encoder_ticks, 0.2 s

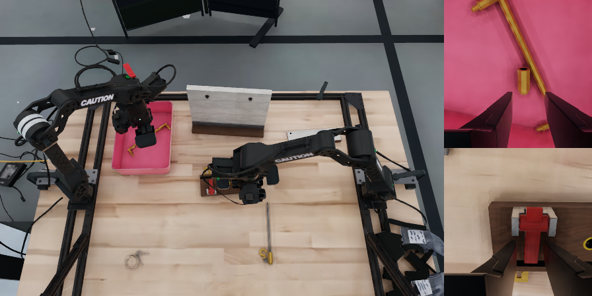R joints -2 123 89 -56 8 -97, 38 -60 37, 13 0 -99, -8 100 -1, 21. L joints 48 97 60 -54 1 -147, 206 262 62, -1 -1 -100, 97 25 -1, 25. Camera -305 10 1041, 41 0 -91, 0 -100 -1
2022,3442,3059,1407,2134,948,21,2592,3151,2734,1438,2057,371,25

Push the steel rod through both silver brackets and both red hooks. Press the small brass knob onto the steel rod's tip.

2022,3442,3057,1410,2135,948,21,2592,3151,2734,1438,2057,371,24
